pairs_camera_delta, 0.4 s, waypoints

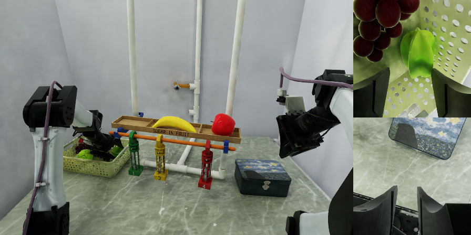R 320 100 561, -17 47 87, 97 -9 24, 25. L -284 168 926, 18 56 81, 28 -82 50, 57. Camera 520, 0 -94 -35

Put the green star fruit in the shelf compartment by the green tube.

R: position x=+0 y=+0 z=+0 rotation rx=+0.0 ry=-0.1 rz=+0.0 grip=+1 | L: position x=+2 y=+0 z=+20 rotation rx=+2.0 ry=-0.3 rz=+0.1 grip=-1
